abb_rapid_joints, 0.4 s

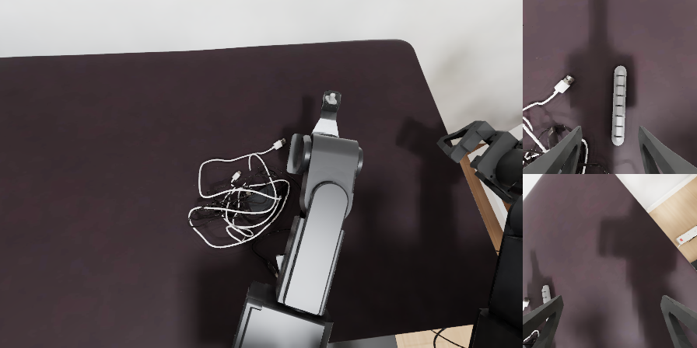R joints -13 -10 -10 -105 0 -25 81, 448 -219 128, 57 3 -82, -48 -80 -36, 99. L joints 20 7 -19 84 0 7 -79, 485 37 80, 43 -12 -90, -24 -97 2, 55. Camera 269 169 561, 36 -5 -93, -7 -100 3
T_ROB_R: MoveAbsJ [-12.9,-9.9,-9.7,-104.8,0.0,-24.6,81.1], vmax, fine, tool0;
T_ROB_R: g_MoveTo 99.3;
T_ROB_L: MoveAbsJ [20.3,6.6,-19.4,84.3,-0.2,6.7,-79.3], vmax, fine, tool0;
T_ROB_L: g_MoveTo 55.2;

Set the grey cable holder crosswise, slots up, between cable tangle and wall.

T_ROB_L: MoveAbsJ [23.3,6.3,-22.3,77.2,1.7,7.2,-80.4], vmax, fine, tool0;
T_ROB_L: g_MoveTo 52.9;
